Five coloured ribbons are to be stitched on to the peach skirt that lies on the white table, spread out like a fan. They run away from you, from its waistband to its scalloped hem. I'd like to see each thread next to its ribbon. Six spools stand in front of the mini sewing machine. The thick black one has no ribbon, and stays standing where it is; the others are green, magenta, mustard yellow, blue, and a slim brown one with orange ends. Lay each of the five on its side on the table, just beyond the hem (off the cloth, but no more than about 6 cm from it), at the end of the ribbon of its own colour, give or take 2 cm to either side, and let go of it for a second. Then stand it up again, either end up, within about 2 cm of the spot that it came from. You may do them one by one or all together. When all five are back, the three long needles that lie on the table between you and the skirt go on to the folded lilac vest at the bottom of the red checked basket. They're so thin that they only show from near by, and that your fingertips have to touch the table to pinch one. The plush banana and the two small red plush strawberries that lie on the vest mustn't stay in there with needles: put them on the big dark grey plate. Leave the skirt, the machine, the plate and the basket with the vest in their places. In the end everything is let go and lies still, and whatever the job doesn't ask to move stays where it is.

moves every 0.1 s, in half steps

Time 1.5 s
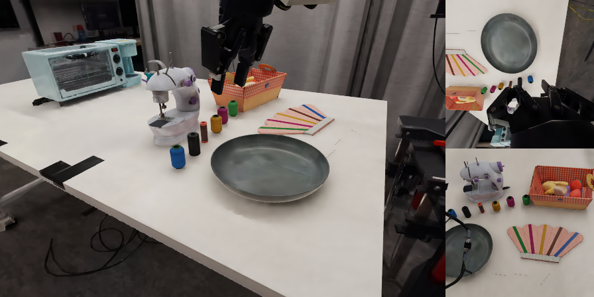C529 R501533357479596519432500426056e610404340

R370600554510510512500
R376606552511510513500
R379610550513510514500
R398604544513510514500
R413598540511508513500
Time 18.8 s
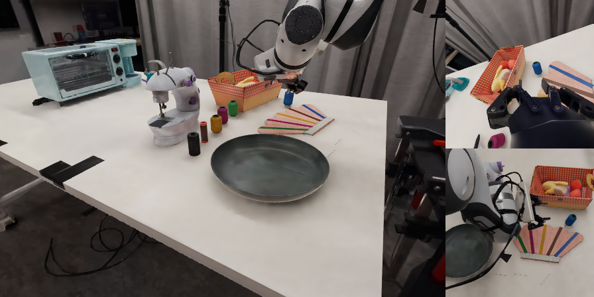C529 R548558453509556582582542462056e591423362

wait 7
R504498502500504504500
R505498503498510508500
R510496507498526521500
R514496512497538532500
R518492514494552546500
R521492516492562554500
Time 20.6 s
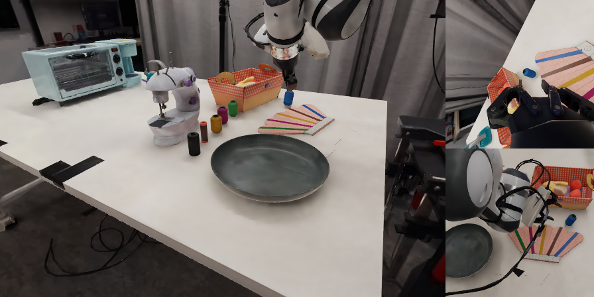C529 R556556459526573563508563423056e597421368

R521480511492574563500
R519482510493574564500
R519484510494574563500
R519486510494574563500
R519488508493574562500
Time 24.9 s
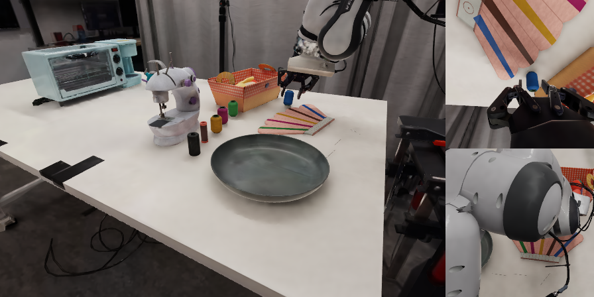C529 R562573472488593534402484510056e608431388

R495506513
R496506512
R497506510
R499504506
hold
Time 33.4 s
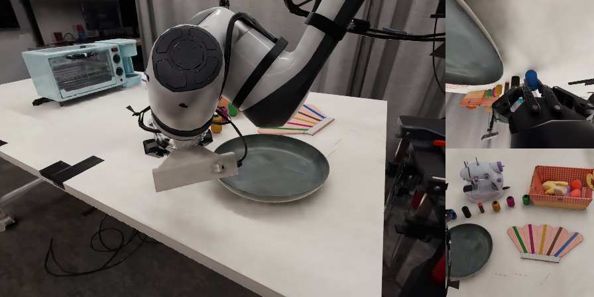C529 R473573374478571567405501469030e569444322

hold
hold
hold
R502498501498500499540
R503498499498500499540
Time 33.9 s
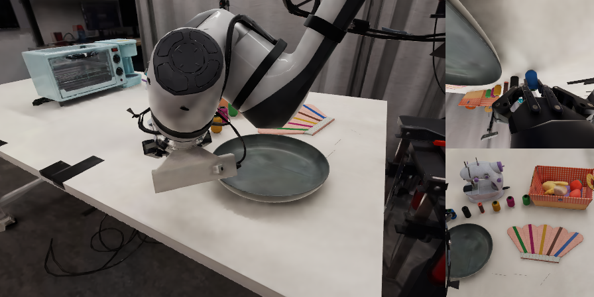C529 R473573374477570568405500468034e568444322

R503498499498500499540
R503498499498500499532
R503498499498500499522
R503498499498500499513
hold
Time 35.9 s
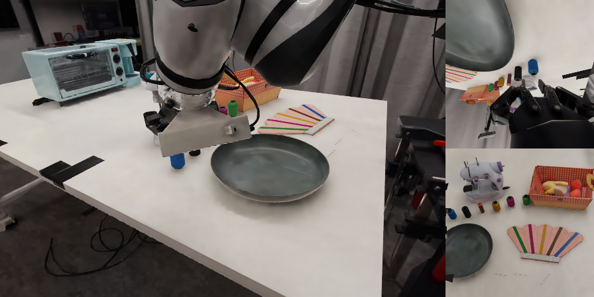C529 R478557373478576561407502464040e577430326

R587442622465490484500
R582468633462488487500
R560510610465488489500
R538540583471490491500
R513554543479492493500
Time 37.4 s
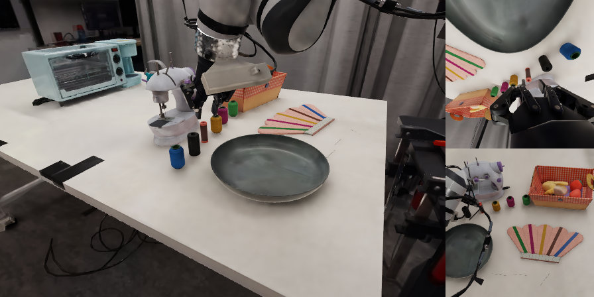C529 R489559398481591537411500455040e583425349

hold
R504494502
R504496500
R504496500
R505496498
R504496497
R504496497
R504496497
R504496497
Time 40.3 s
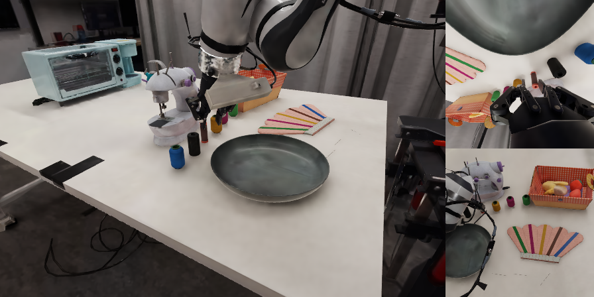C529 R492568402484591538411503455040e579430351

R465540515501498507500
R468532513499498506500
R470526509499500506500
R472522506499500506500
R475518505499500506500
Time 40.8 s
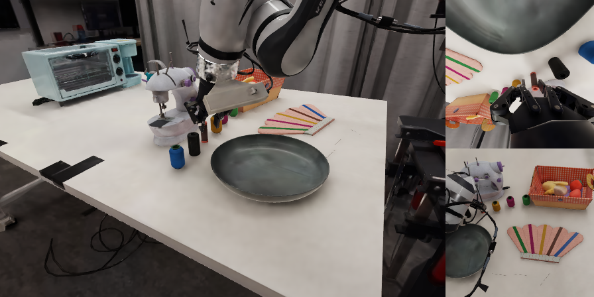C529 R490570403484591539411503455040e577433351

R477518506499500506500
R478518504499500506500
R480518503499500506500
R486514504
R492508503
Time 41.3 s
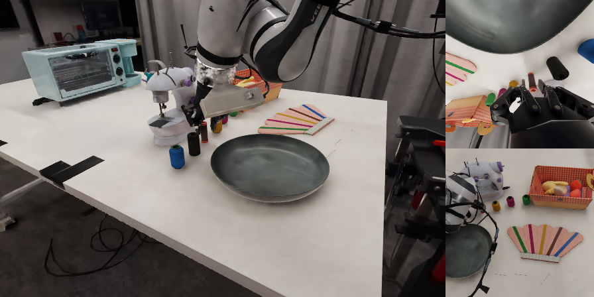C529 R488573404482591538411501455040e576435352

R496500503
R499496502
R502494501
R503494499
R504496500
R504496500
R504496500
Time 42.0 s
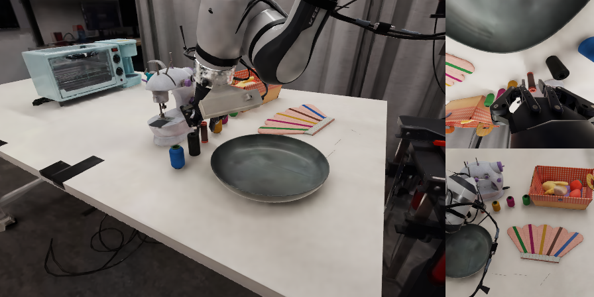C529 R487573404481591538411500455040e575436352

R503496499
R504496497
R504496497
R504496497
R504496497
R504496497
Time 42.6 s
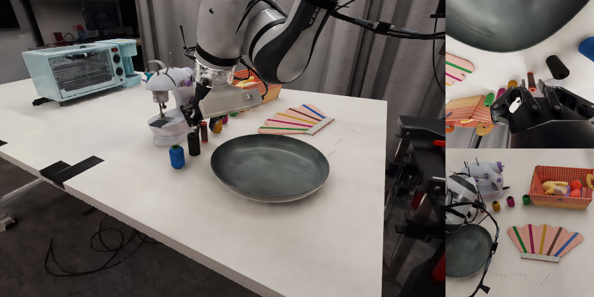C529 R487573404481590538411500455040e576436352

R504498497
R505500498
R506500497
R504500497
hold
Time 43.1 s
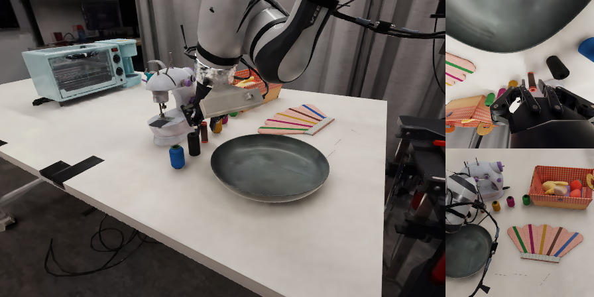C529 R487573404481590538411500455040e576436352

hold
hold
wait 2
R500502500500500500460
R500502500500500500460
R500502500500500500462
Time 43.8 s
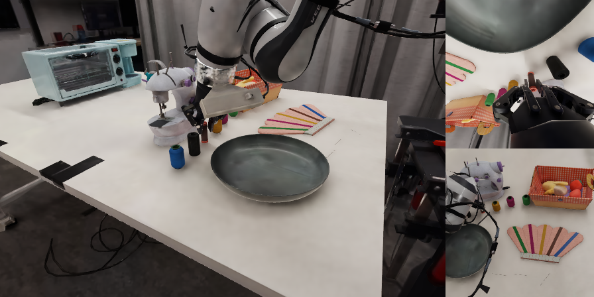C529 R487573404481590538411500455024e576435352

R500500500500500500473
R500500500500500500481
R500500500500500500481
R500500500500500500481
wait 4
R500488500
R500476500
R511442506504490493490
R523414512506482485490
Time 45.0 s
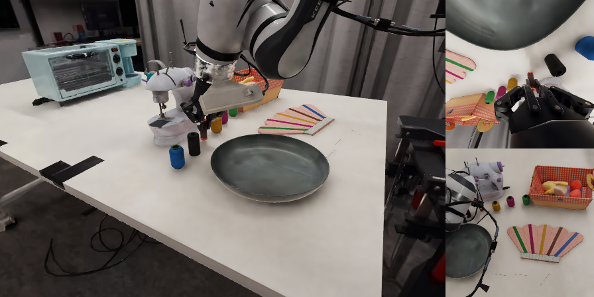C529 R487569404481590538412501453019e578433352

R553402528515464467490
R575398542520450454490
R595420552524438445490
R604442557525432439490
R606470560527430435490
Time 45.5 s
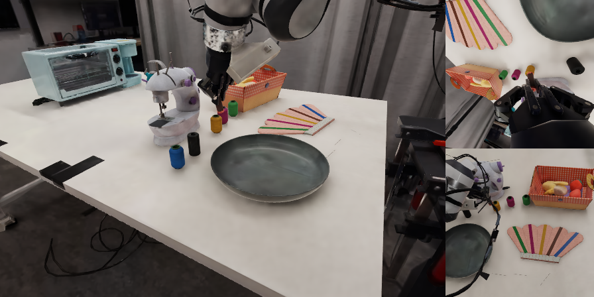C529 R499554413492588547436531430019e587422353

R605488562528430433490
R601500566528430433490
R601504571526430433490
R599504574527430431490
R598502576527432431490
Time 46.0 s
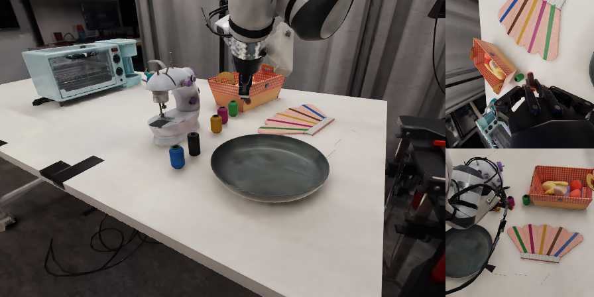C529 R518555426502580560491560421019e590420354

R596498575528432429490
R594496574528434429490
R592494571528434429490
R588492569528434429490
R585492570526436428490
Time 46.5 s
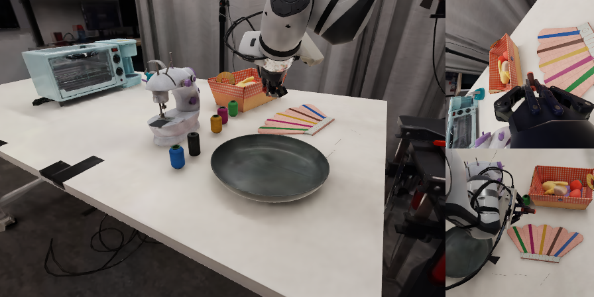C529 R536556439505567574550563441019e590420355

R582492572527436426490
R575496576527436426490
R569502579527436426490
R557516584526436428490
R547528590528436429490
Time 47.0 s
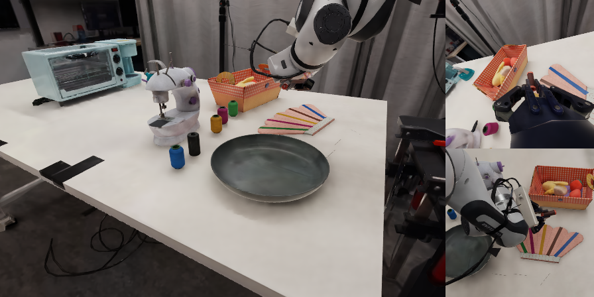C529 R552557452497554584590537479019e590421357

R529548596528438433490
R515566600529440436490
R498580594525450448490
R488590584522460457490
R481580562517474473490
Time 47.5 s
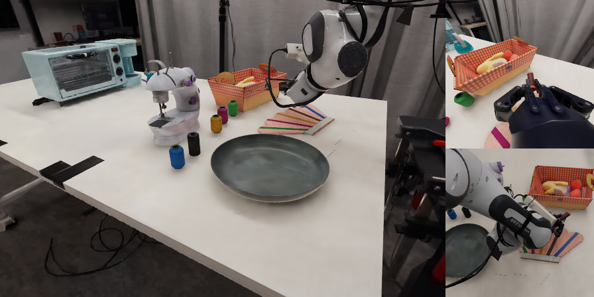C529 R558568465486546588599506513019e583432362

R477568544511484483490
R475550530509490491490
R476536524506494497490
R480526521505496498490
R483522520505496498490
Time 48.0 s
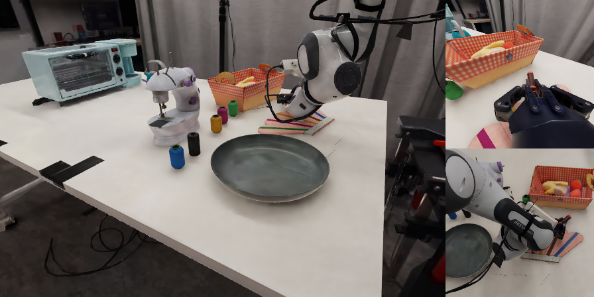C529 R557576466484545588598500517019e578441364

R484518521504498500490
R486518522
R487514520
R487510520
R488508519506498501490
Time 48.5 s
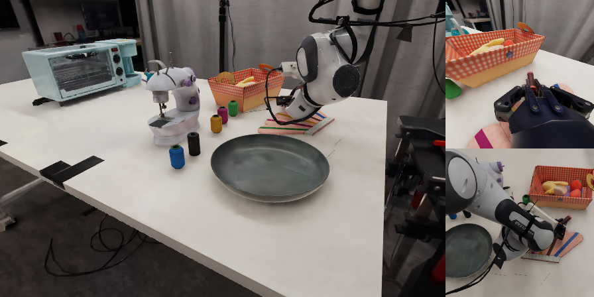C529 R557577467484545588598500518019e577442365

R488508519506498501490
R488508519
R490508515
R492506511
R496504507
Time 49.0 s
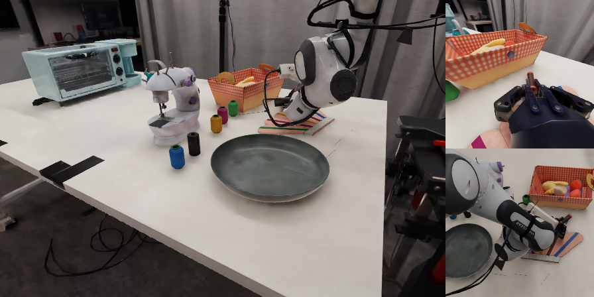C529 R555578469483543589598500518019e577445366

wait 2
R501496498
R501496498
R501496498
R501496498
R501496498
R501496498
R501496498
R501496498
R501496498
R501496498
R501496498
R501496498
R502496496
R502498496
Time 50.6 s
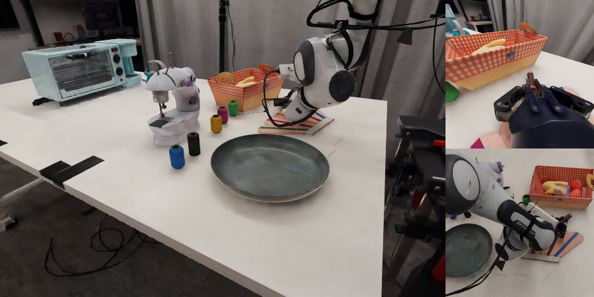C529 R555578470483542589598500519019e577445366

R502500496
R504500497498500499523
R502500496498500499523
R502500496498500499523
R501500498498500499514
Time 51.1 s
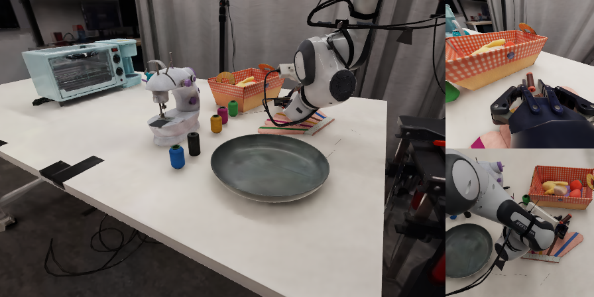C529 R555578469483542589598500518040e577445366

R501502498500500500505
R498502499
hold
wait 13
R499500502500500500460
R499500502500500500460
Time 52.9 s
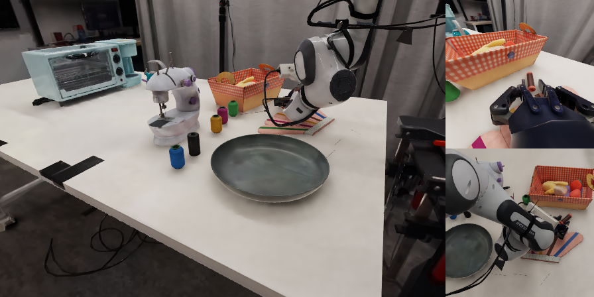C529 R555578469483542589598500518035e577444366

R499500502500500500460
R499500502500500500471
R499500502500500500481
R500502500500500500482
R502502501500500500482
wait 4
R500490500
R500476500
R499448488496508507490
R497418476494516515490
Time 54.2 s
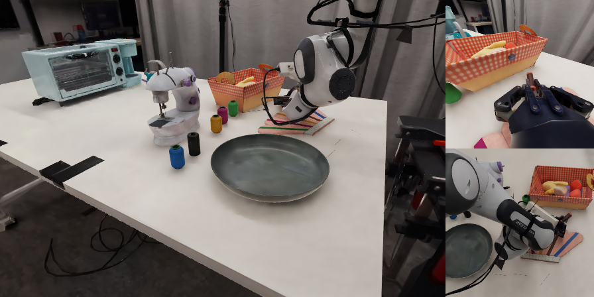C529 R554576469483542589598502518019e578442365

R494402447485532533490
R492396421479546548490
R481408402476556559490
R472422395475560566490
R460444395474562570490
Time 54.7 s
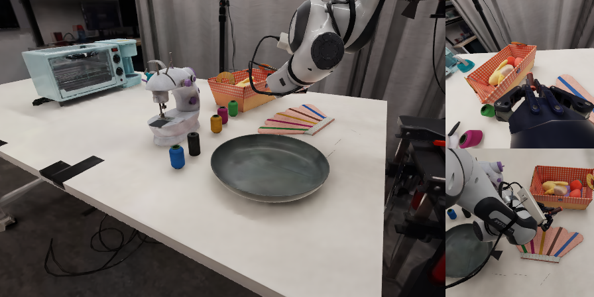C529 R548561458495548587593533487019e584428359

R454460399475562573490
R447472407475562573490
R440480412474564572490
R434484416474564572490
R426484421474564572490
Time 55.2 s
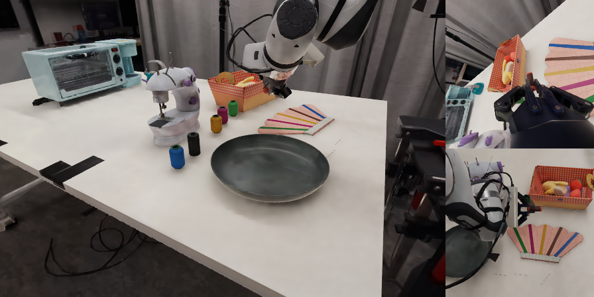C529 R535557442504561579556564448019e588422355

R420484424474564572490
R418484428472564571490
R416480429470564570490
R416478429468566569490
R416476429468566569490
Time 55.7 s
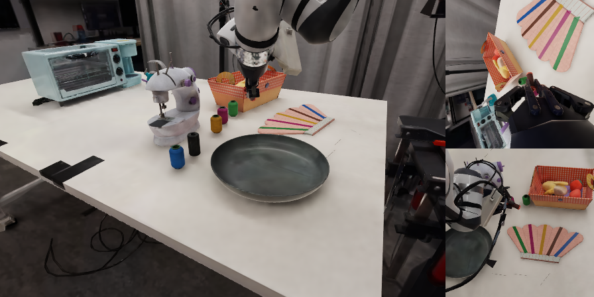C529 R519554427503575566499566425019e589420354

R416474429469566567490
R416478429467568566490
R416482429468570565490
R416494429467570564490
R415504430467570562490
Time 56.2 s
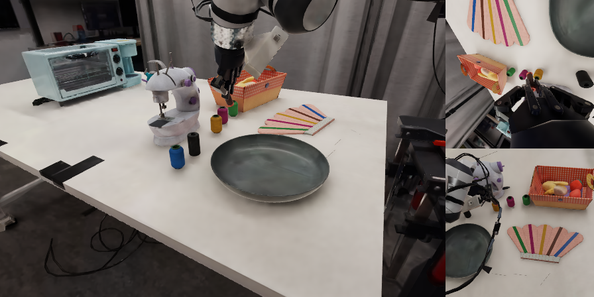C529 R502551413494586550442538428019e589420353

R416532436467568559490
R415558442468568558490
R429588458472556544490
R442604469478542534490
R458592485487526520490
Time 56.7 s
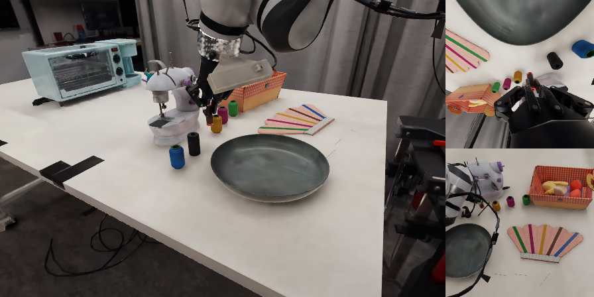C529 R491561403483591539413505451019e584426354

R470574498493514512490
R478548504499508506490
R481530506
R485520503
R487516502
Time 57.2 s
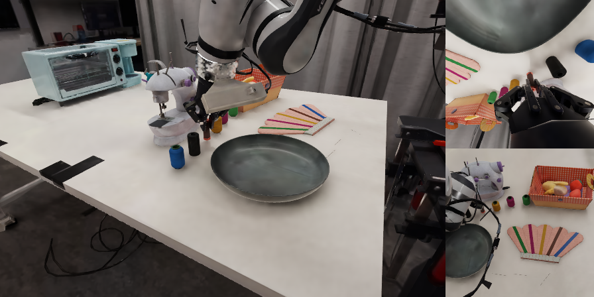C529 R489570403482591538411501455019e579433354

R490514502
R492514503
R492510503
R492506503
R492504503
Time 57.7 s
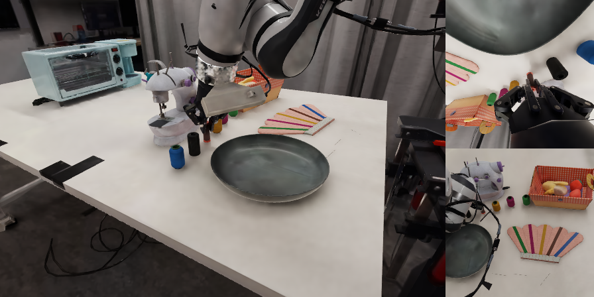C529 R489572403482591538411501455019e578434354

R492504503
R492504503
R495504502
R497502501
hold
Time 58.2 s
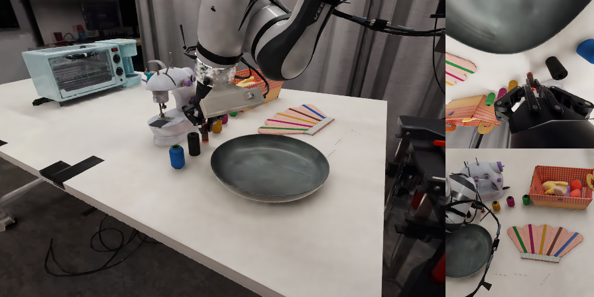C529 R488572403481590539411501455019e577435353

hold
R500500500498500499522
R501500498498500499522
R501500498498500499522
R501500498498500499513
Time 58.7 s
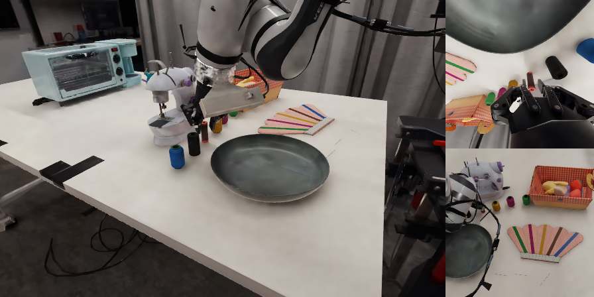C529 R487572403481590539411501455039e577435353

hold
hold
hold
hold
hold
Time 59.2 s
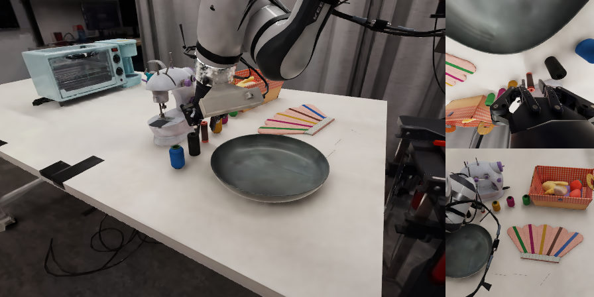C529 R487572403481591538411500455041e577435354

hold
hold
hold
R505488496
R506478492
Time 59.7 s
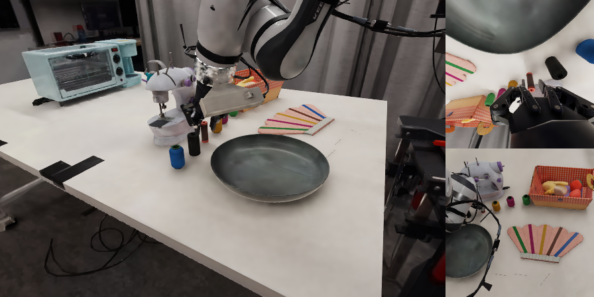C529 R487572403481591538411500455041e577434354

R513452484
R521426477
R541404490501508498516
R562390503501514498516
R572406526501518498514
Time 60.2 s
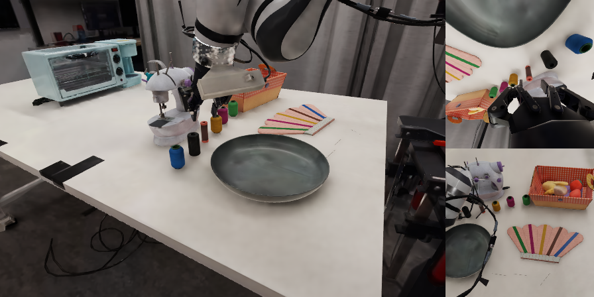C529 R488561403481590539409499458055e582428353

R578428541499520497500
R569474550499518497500
R554512551499516497500
R537530537499512497500
R519536524499508497500
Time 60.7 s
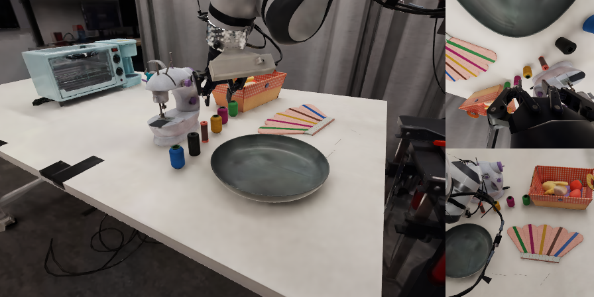C529 R497557412486591540406501466057e586423354

R506528510
R497516505
R495506504
R495502504
R495500504
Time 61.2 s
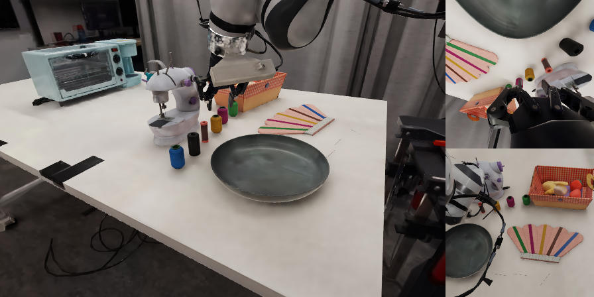C529 R498560413488591540406501467057e585425355

R496500503
R496502503
hold
R496502498
hold
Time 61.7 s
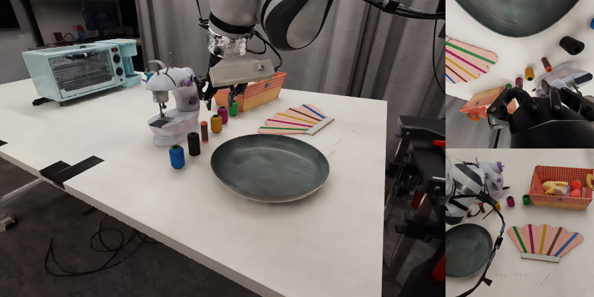C529 R498560413487591540405501468057e585425355

hold
hold
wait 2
R501506503
R499512506
R495532513
